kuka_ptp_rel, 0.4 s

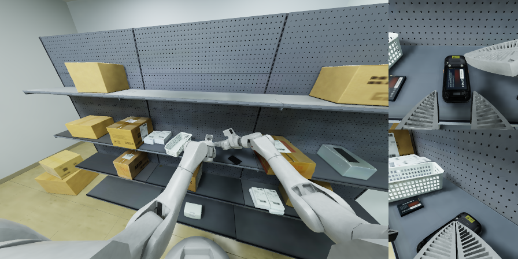R joints -43 -24 -12 -84 7 -43 40, 613 -136 88, 66 53 -53, 62 -78 0, 0. L joints 51 -12 27 -98 -23 66 36, 532 -83 77, 76 -17 -63, -22 -98 0, 56. Base. Camera -105 26 592, 89 0 -46, 0 -100 0

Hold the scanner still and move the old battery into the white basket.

L: GRIP(57.1)
SET_base({forward 17.4, left -9.8, turn_left 0.50})
